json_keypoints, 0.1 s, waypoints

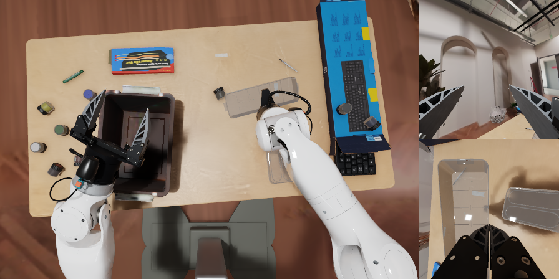R 604 -156 73, 38 -6 -92, -90 -24 -35, 1. L 553 172 377, 85 -42 31, -42 -90 -5, 83. Camera 444 18 875, 9 -1 -100, 0 -100 1
{"right": {"points": [558.5, -148.8, 183.7, 613.2, -153.0, 76.5, 594.3, -158.1, 69.1]}, "left": {"points": [451.0, 222.7, 340.2, 531.5, 125.8, 374.8, 575.3, 219.1, 380.1]}}

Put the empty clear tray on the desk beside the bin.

{"right": {"points": [507.7, -115.5, 192.1, 555.7, -108.5, 81.9, 540.1, -119.5, 76.2]}}
